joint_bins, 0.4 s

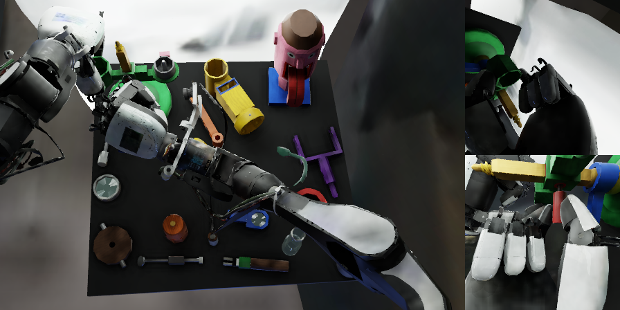R joints -30 -116 115 -27 53 -106, 569 166 111, 58 46 -68, 2 -83 -55, 14, tips 43 86 59, 44 47 64, 24 70 -1, 38 69 -17, 50 68 -32. L joints 8 -69 91 45 21 17, 610 219 133, 5 -31 -95, 100 5 3, 42, tips 22 -101 77, 22 -31 79, 20 -72 15, 37 -71 4, 53 -69 -8. Camera 150 -3 854, 37 -2 -93, -3 -100 0

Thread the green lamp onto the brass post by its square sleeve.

130 121 144 121 131 140 0 128 128 128 128 128 128 128 128 128 128 128 128 128 128 128 128 128 128 128 128 128 0 128 128 128 128 128 128 128 128 128 128 128 128 128 128 128
